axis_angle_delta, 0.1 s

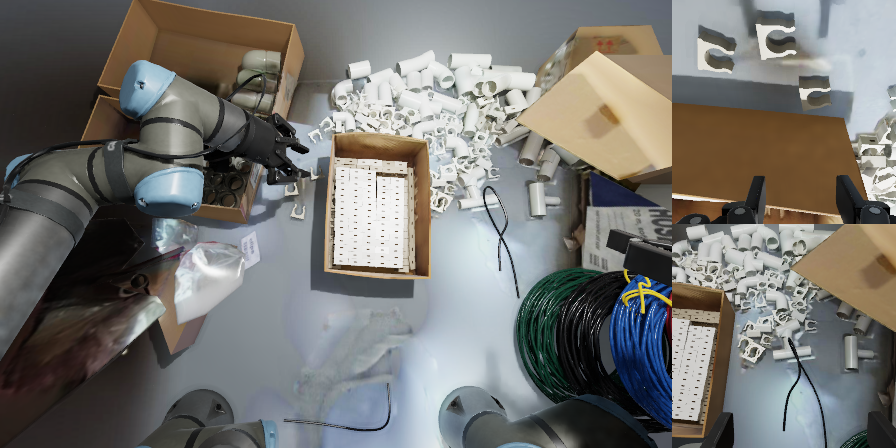R 371 -355 399, 45 2 -89, 3 -100 0, 88. L 565 66 135, 0 -58 -81, 100 5 -3, 50. Camera 330 5 730, 17 -1 -99, -1 -100 1

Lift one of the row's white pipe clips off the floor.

left position: 0.5 0.0 -1.6; rotation: 0.95 0.14 0.27 6.3; gripper: 5.6
